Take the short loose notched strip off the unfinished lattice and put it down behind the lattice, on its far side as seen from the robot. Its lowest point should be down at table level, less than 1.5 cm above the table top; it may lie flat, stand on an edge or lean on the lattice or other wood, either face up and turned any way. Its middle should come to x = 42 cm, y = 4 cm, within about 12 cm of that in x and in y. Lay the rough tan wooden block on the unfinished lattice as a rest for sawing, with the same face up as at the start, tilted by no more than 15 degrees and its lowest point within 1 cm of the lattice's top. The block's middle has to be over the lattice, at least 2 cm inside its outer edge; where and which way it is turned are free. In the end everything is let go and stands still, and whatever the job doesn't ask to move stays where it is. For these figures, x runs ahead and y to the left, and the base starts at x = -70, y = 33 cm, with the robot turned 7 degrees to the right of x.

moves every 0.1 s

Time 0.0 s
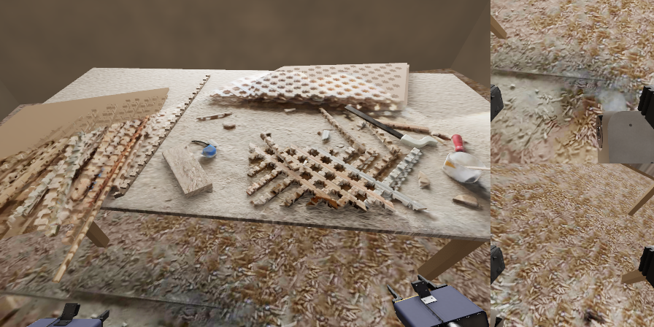C544 R607679309499559581595475519082e628631166 L393675292499578562600502499082e388630161 E500543

R497500502e501501502
R492500508500500504500e502506510 L501502499
R482498516499499508500e504511519 L501502499
R472496523499498510500e506515529
R463494528498498512500e508518538
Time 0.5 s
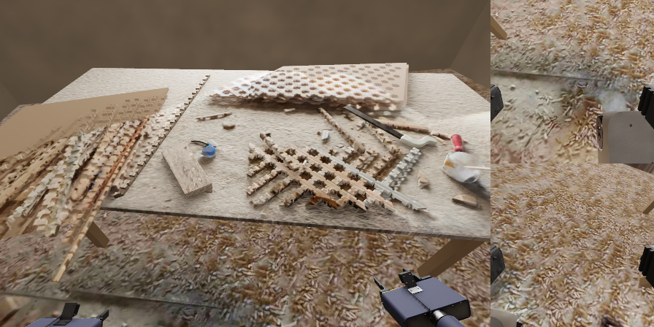C544 R597678315491560579597487521082e630635175 L393675292499578562600502499082e387630161 E500543

R456491530496497514500e510519547
R450487532496495515500e512518555
R447484531494494515500e514515561
R446482527492493513500e514511568
R448479523491492511500e516505572
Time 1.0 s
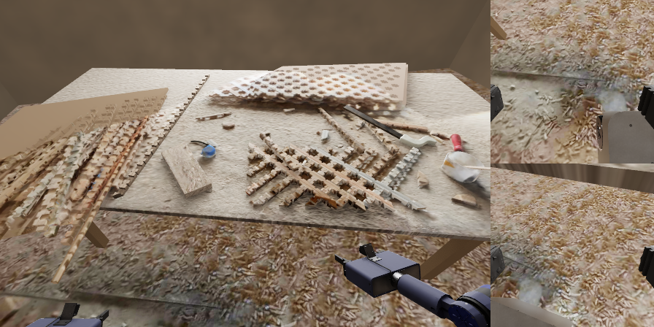C544 R569671329467564569594516530082e636642205 L393675292499578562600502499082e387630161 E500543

R452479518490491508500e517498574
R460479513490491504500e517491575
R470480509489493501500e518483575
R481483506488494498500e518476573
R492484504488496494500e517470569
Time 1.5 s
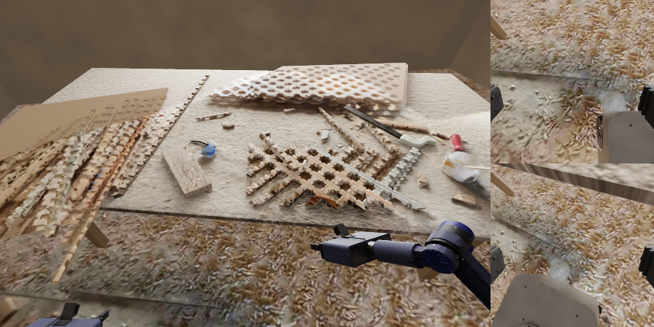C544 R553663332457576548589527536082e646635242 L393675292499578562600502499082e387630161 E500543

R504486502489498491500e517464563
R515486503490500489500e517460556
R524486504491502488500e516457549
R529485504492504487500e515457542
R533485504494505487500e514458534
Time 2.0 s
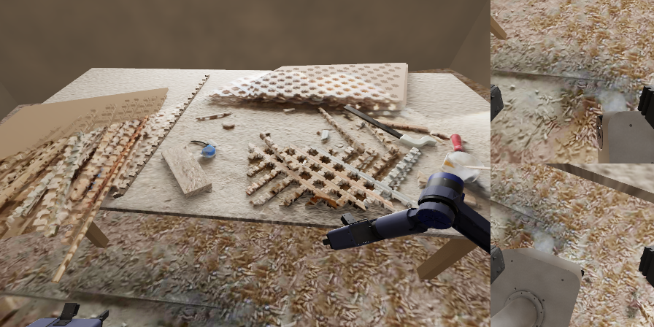C544 R563656331476591533595514529082e654615268 L393675292499578562600502499082e387630161 E500543

R533485505495505488500e513461527
R532486504496506490500e511466520
R527487504498506492500e509472514
R520490504499504494500e506480510
R512493503499502496500e503488506
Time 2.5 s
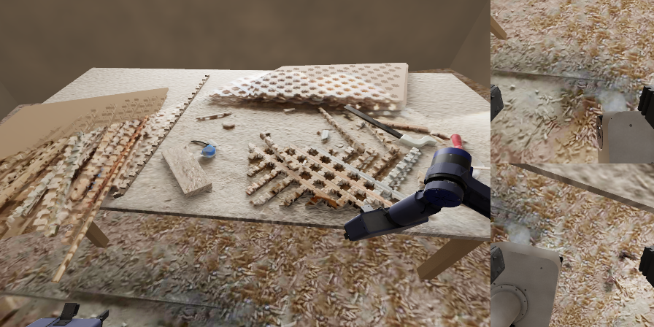C544 R577651332494595529598500520082e658601277 L393675292499578562600502499082e387630161 E500543

R504497502e501495503
R500499503
R500499502
R500499502
R499499502
R499499502
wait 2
L504500503500501499500e499502502
L515498511502504498500e497507509
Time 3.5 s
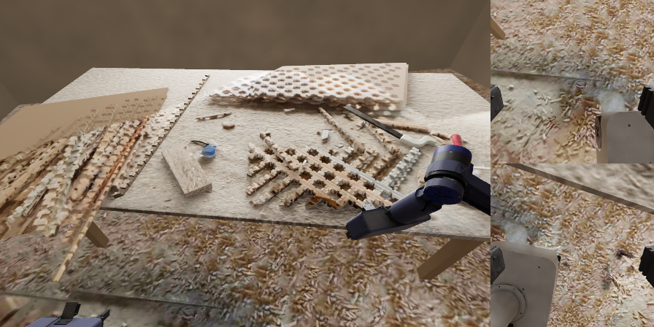C544 R577650332495596529598499519082e658600277 L395675293501578563600501498082e387631163 E500543

L530494521503507496500e494513519
L545491531504511493500e490519530
L557486538506515492500e487523541
L567481540507518492500e484524549
L575477539507521492500e482523559
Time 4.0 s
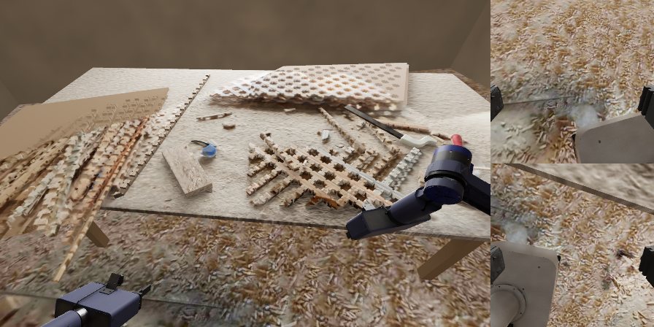C544 R577650332495596529598499519082e658600277 L424669310528570566595489472082e381641182 E500543

L578474535507524493500e481521568
L578474530507525495500e480516575
L575475523506526498500e478509581
L568477516505527501500e478501585
L558481511504527503500e478492586
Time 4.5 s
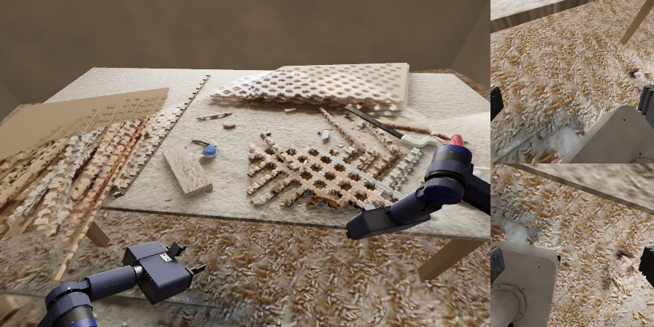C544 R578650332495596529598499519082e658600277 L466656321562563547567490426082e369644226 E500543

L546488508503526505500e478483584
L533494507502523508500e478475581
L520498507501520510500e479467576
L506501510501518511500e479461570
L495502514500515512500e480456563
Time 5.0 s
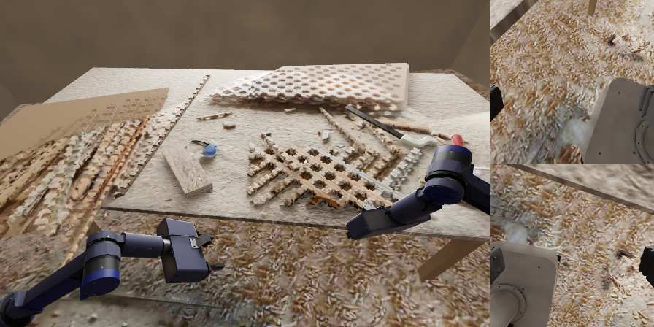C544 R578650332495596529598499519082e658600277 L476656324564573525538498408082e360630260 E500543

L486503517499511512500e483454555
L480500519498508512500e484454546
L477498520498506511500e486455539
L476496520499504509500e487458530
L476495518499502508500e489464522
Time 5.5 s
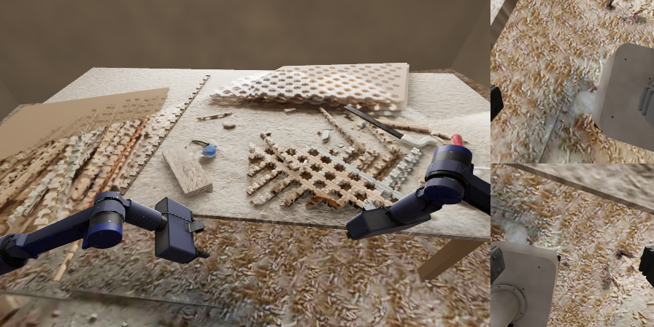C544 R578650332495596529598499519082e658600277 L465657332551585515527501404082e352608281 E500543

L479495516498501506500e492470517
L484495512499500504500e494478511
L491497507e496487506
L497499503e499495503
hold
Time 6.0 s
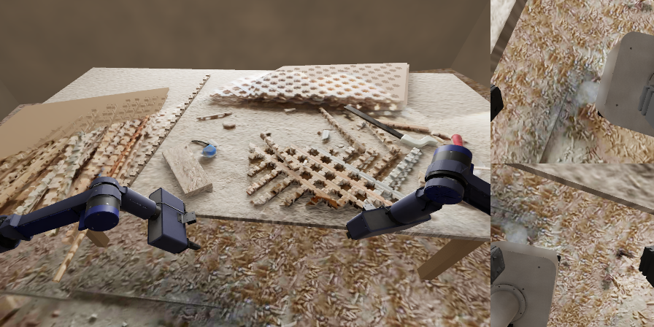C544 R578650332495596529598499519082e658600278 L460655337547587514526501404082e350600286 E500543

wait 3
B505499503
B510498506
B515498508
B518497508
B519496509
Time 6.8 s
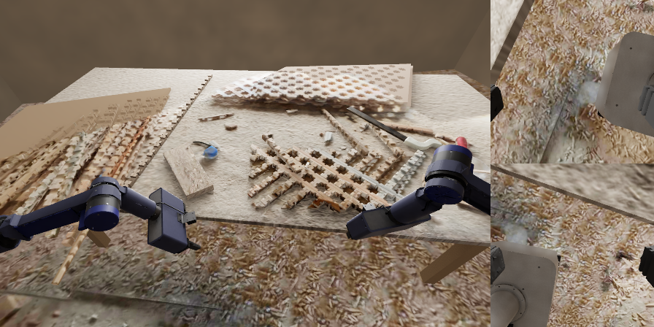C542 R577648332496596529599499516082e656597275 L459653339547587513524501403082e348597291 E500543

B519496509
B519496509
B519496509
B519496509
B519496509
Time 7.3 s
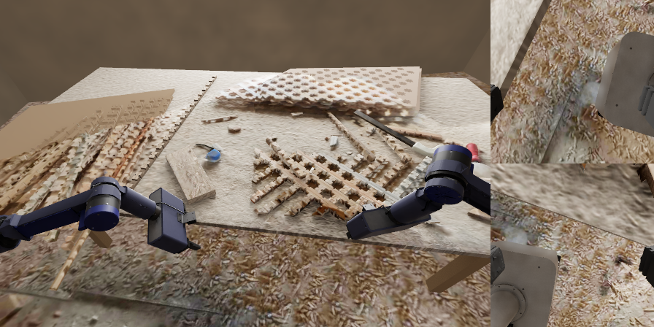C544 R579652328495596529598499519082e659602273 L461658332547587514526501403082e351602281 E500543

B519496509
B519496509
B519496509
B519495509
B519495510
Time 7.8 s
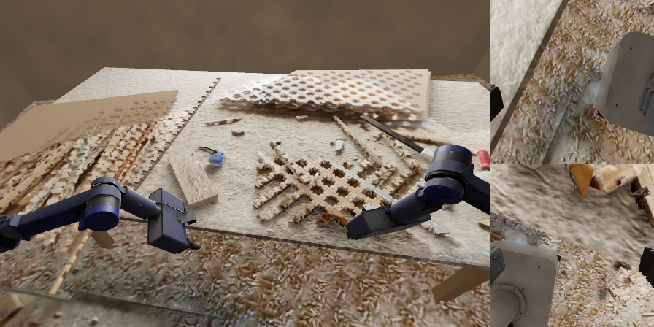C544 R578649334495596529598499519082e659598279 L460654338547587514526501404082e350598287 E500543

B519496509
B519496509
B519496510
B519496509
B519496509
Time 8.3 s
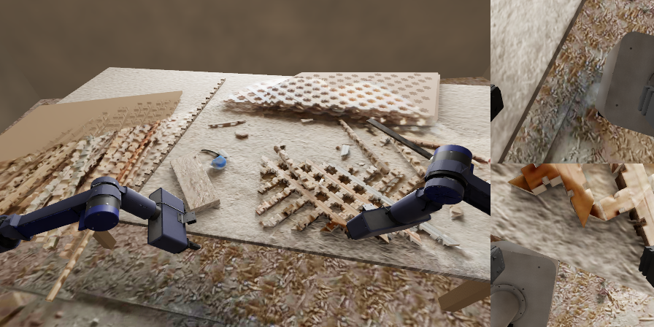C545 R576651333495596529598499519082e657600278 L459656337547587514526501404082e349600286 E500543

B519496509
B519496509
B519496510
B519496510
B519496510
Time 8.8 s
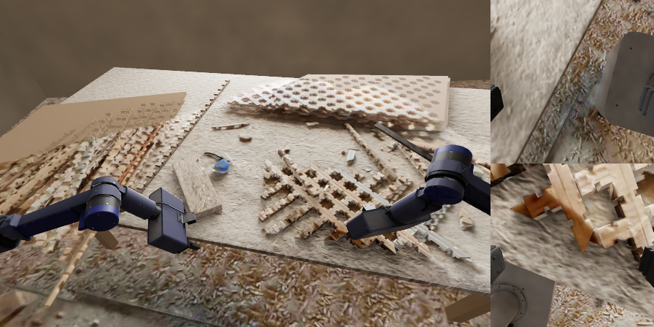C544 R579650335495596529598499520082e660599281 L461655338547587514527501404082e352599286 E500543

B519495509
B519495509
B519495509
B519496509
B519496509
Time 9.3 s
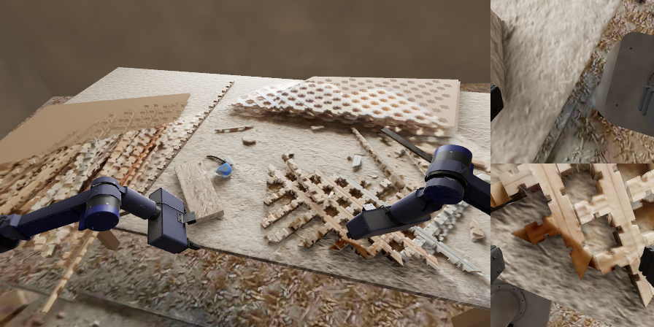C544 R578649334495596529598499520082e660598280 L460654337547587514527501404082e351599285 E500543

B519496509
B519496509
B519496509
B519496509
B519496510
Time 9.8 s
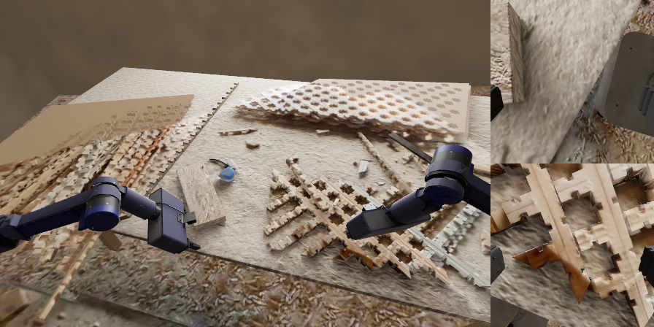C544 R578649335495596529598499520082e659598280 L460654339547587514527501404082e350598287 E500543

B519496509
B519496510
B519495510
B519495509
B519495509
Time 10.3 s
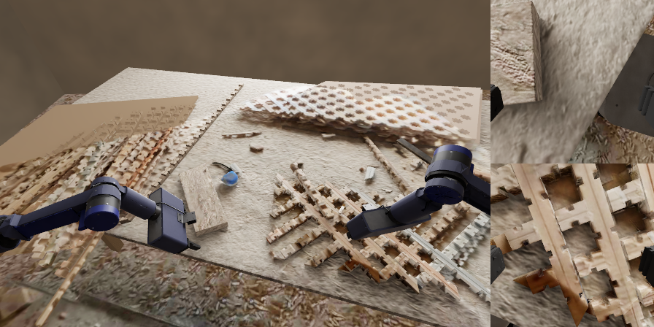C544 R572649335495596529598499520082e653598281 L454654338547587514527501404082e344599286 E500543

B519496509
B519496509
B519496509
B519496509
B519496509
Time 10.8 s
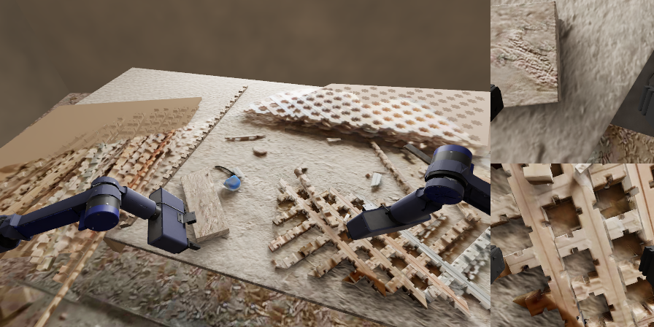C544 R577651331495596529598499520082e658600277 L459656334547587514527501404082e349600282 E500543

B519496509
B519496509
B519496510
B519496510
B519496509
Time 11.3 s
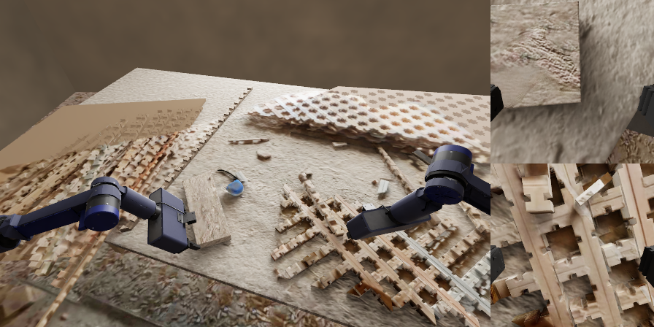C543 R578650337495596529598499520082e659599283 L460655341547587514527501404082e350599289 E500543

B519496509
B519496509
B519496509
B519496509
B519497509
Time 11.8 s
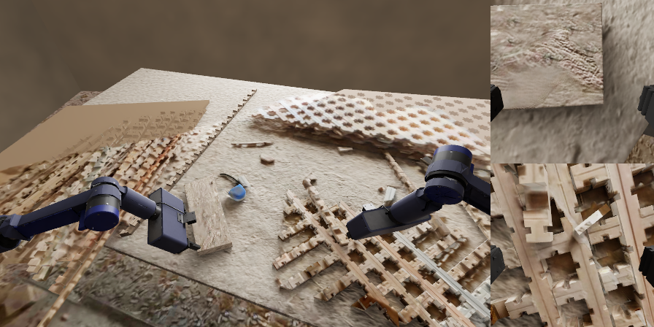C543 R578644336495596529598499519082e658593281 L460649340547587514526501403082e350594289 E500543

B519497509
B519497510
B519497510
B519497509
B519497509
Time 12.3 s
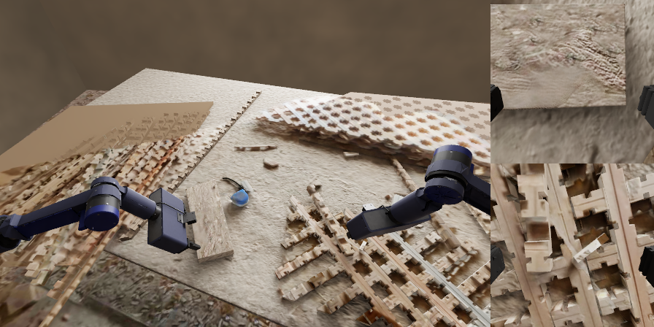C544 R581649331496596529598499519082e661598276 L463654335547587514526501403082e353598284 E500543

B519497509
B519497509
B519497509
B519497509
B519497509
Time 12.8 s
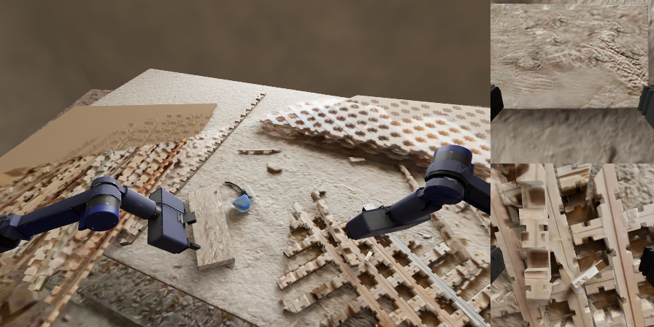C544 R576653335495596529598499520082e657602281 L458658338547587514527501404082e348603286 E500543

B520497510
B520497510
B520497509
B519497509
B519497509
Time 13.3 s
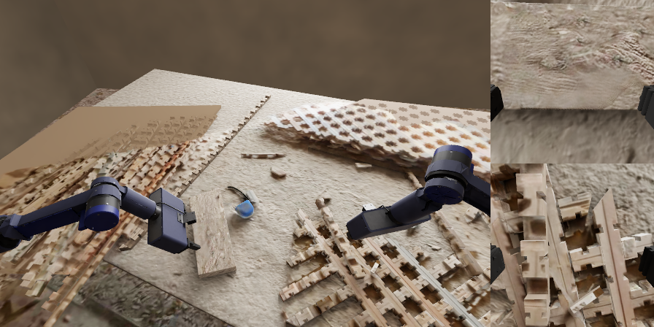C544 R575650333495596529598499519082e656599278 L457655337547587514526501404082e347599286 E500543

B519498509
B519498509
B519498510
B514498507
B510499504
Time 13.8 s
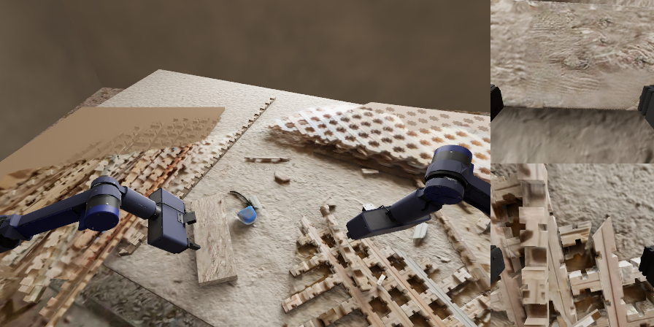C543 R577644333496596529598499519082e657593277 L459649337547587514526501403082e349593287 E500543

B505499502
hold
hold
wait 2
R496505500500500500494
R491509500500501500494
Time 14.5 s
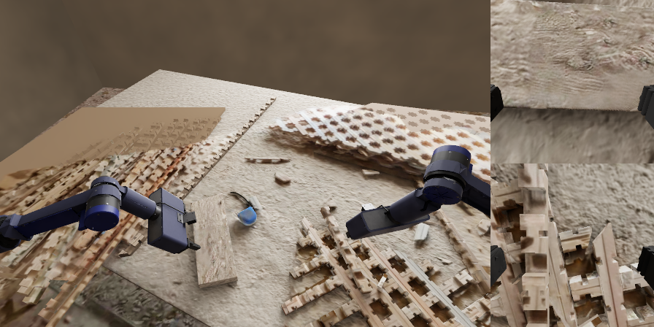C543 R576644333496596529598499518079e657594277 L459649337547587514526501403082e349593286 E500543

R492507500
R492507499500500501486
R491510499500500501486
R490511500500501500493
R490510500
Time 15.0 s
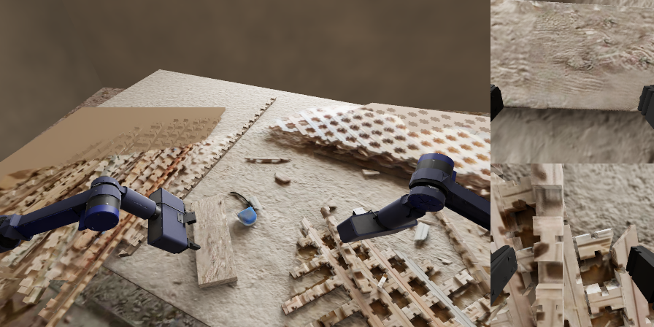C543 R571649333495595529599500517066e653597278 L459649337547587514526501403082e349593286 E500543

R490510499
R492511501500500500492
R494513502500500500492
R495514502499500500495
R495514502
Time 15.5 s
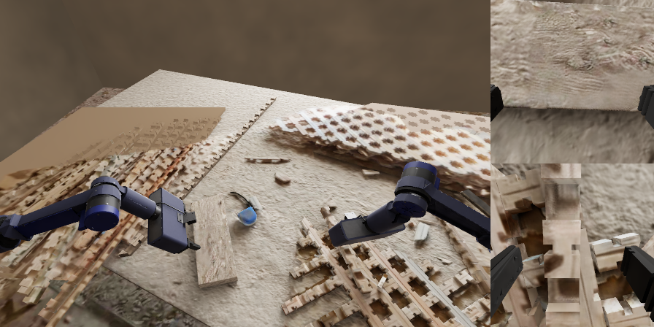C543 R567656334495596529599500517060e649601278 L459649337547587514526501403082e349593286 E500543

R497513503
R498514503
R499510502
R500504501500500500460
R500500500500501500460
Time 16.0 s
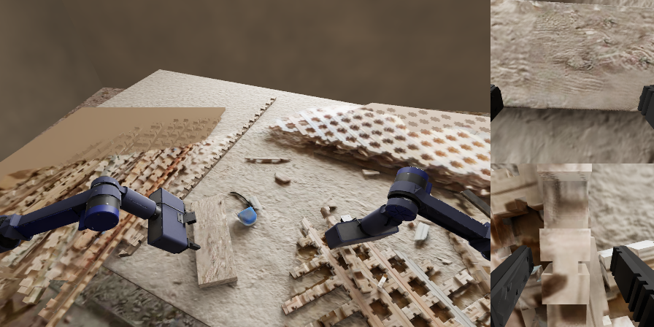C543 R567659335495596529599500517038e648602278 L459649337547587514526501403082e349593286 E500543

R500500500500500500460
R500501500500500500471
R500501500500500500477
R500500500500500500477
R500500500500500500477
R500494500
R500488500
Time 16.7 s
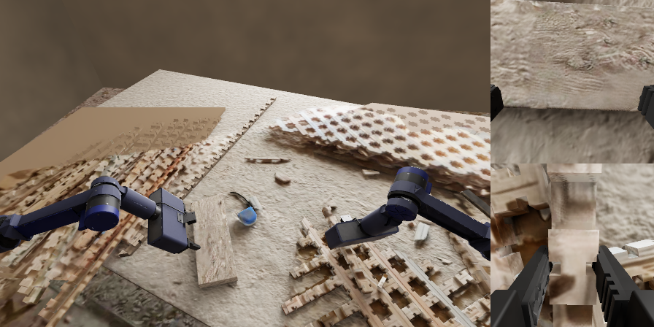C543 R567659334496596529599500517024e648602278 L459649337547587514526501403082e349593286 E500543

R502480504
R504474509
R508467521
R512464530
R508478520
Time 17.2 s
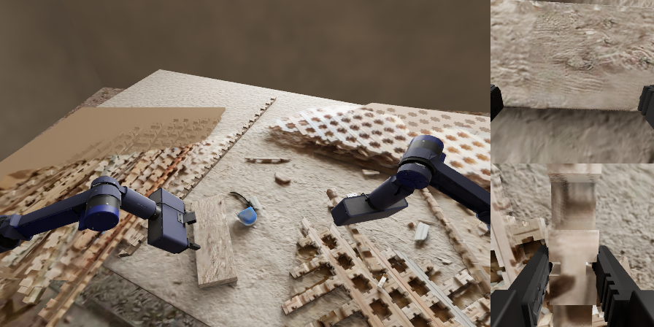C543 R570644343495596529599500517024e648595283 L459649337547587514526501403082e349593286 E500543

R502493505
hold
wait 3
R501501503e500500500
R502502509500498500490e499500501
R503503518500496500490e497501502
